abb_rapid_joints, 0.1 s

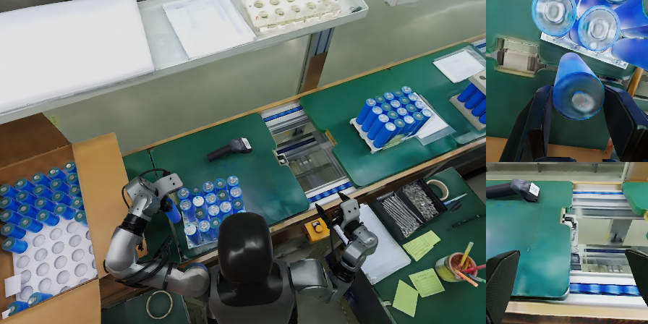R joints -8 -20 -58 -36 6 53 79, 238 -275 156, 88 38 -28, 38 -92 -3, 82. L joints -125 95 -95 -9 -31 58 -85, 252 244 184, 9 -21 -97, -87 -49 2, 38. Camera -89 18 1059, 48 -2 -88, -7 -100 -1
T_ROB_R: MoveAbsJ [-7.7,-19.9,-58.3,-35.9,6.1,52.7,79.0], vmax, fine, tool0;
T_ROB_R: g_MoveTo 81.8;
T_ROB_L: MoveAbsJ [-124.7,95.1,-95.0,-9.2,-30.6,58.1,-84.5], vmax, fine, tool0;
T_ROB_L: g_MoveTo 37.8;

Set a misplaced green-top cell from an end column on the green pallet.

T_ROB_L: MoveAbsJ [-129.9,84.5,-103.5,8.4,-37.7,58.4,-78.7], vmax, fine, tool0;
T_ROB_L: g_MoveTo 21.9;
